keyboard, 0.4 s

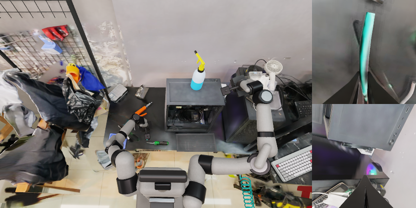R 420 864 590, -6 90 42, -31 -42 85, 0. L -103 1401 557, 0 100 -1, -98 0 -20, 11. Camera 1437, -1 87 50, 100 2 0

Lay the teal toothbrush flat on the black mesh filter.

L> r13 s1 x11
